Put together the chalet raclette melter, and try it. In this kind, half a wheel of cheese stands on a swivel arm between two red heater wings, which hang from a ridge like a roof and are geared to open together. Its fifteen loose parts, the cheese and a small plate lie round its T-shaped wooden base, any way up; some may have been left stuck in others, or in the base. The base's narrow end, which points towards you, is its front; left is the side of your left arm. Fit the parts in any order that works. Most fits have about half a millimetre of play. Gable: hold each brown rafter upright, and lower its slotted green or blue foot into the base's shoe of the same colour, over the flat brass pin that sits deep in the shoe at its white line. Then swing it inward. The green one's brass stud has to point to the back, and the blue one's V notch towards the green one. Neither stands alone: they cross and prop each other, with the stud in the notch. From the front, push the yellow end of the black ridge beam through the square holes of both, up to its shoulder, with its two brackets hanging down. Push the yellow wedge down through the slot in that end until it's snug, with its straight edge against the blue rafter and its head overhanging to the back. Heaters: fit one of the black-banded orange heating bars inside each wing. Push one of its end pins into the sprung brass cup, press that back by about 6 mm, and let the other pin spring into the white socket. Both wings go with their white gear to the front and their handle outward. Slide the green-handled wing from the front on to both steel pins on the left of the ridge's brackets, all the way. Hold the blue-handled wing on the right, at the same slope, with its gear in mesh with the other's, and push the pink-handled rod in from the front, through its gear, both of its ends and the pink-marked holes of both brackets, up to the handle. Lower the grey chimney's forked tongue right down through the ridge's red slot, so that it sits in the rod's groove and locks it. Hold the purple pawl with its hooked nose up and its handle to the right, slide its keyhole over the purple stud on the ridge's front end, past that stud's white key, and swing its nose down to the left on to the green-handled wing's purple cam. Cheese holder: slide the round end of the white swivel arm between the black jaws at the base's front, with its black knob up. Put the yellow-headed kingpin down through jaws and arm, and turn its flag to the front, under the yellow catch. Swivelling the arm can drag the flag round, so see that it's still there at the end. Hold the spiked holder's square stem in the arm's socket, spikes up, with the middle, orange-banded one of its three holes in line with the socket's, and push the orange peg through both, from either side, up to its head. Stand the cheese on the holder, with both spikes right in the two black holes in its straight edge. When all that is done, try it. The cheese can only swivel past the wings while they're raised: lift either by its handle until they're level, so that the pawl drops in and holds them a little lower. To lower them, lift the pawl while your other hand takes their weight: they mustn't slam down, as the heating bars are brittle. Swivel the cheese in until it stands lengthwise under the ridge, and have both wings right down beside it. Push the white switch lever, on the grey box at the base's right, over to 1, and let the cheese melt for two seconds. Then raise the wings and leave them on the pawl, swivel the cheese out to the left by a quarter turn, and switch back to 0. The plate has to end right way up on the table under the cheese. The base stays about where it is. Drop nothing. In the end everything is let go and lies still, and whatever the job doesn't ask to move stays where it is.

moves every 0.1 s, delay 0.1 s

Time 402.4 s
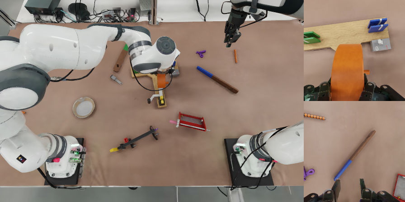C570 R596669396503596472505472404035e620573301 L505696365499597525600499505047e406584302

L499499498
L499499498
L499499498
L499499499
L499499499
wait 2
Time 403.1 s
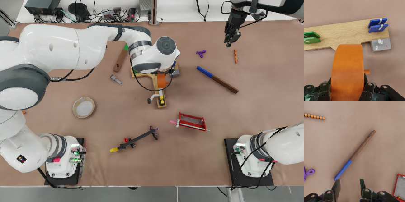C570 R596669396503596472505472404035e620573301 L505695365499597525600500505047e406584302

hold
L499503499
L499506500499499501490
L499508500499498501490
L499510500498498502490
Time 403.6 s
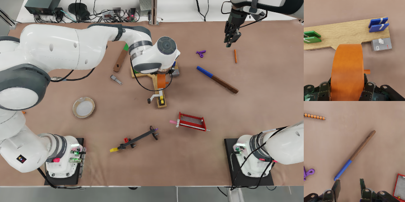C570 R596669396503596472505472404035e620573301 L505696365498597525600500506047e406584302

L500507500
L501504500
L502502500
hold
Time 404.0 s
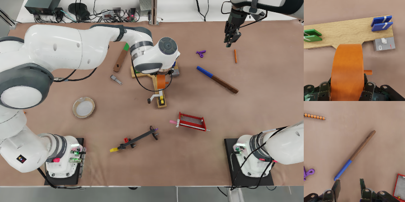C570 R596669396503596472505472404035e620573301 L505698365496597524600502507047e407585303

hold
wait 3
L500502499
L500503500
L500504500
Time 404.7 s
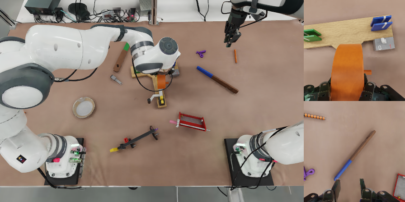C570 R596669396503596472505472404035e620573301 L505698365496597523600502507047e408586303

L500505500
L500505501
L501505501
L501505501
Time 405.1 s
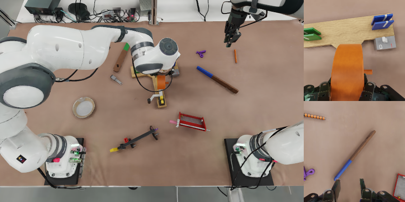C570 R596669396503596472505472404035e620573301 L505700365496597523600503508047e408586304

L501506502
L501508502
L501511502
L501510501
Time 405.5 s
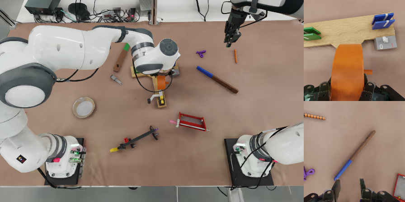C570 R596669396503596472505472404035e620573301 L505701365495597523600503508047e408587304

L501511501
L502511501
L502510501
L502511501
